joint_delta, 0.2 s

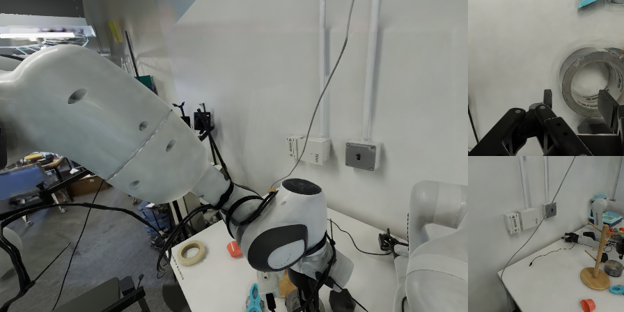R joints -38 34 17 -114 -14 146 26, 568 -215 118, 1 1 -100, 61 79 1, 52. Camera 317 -420 641, 48 81 -32, 82 -55 -15

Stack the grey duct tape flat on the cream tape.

R515525484514491509521500
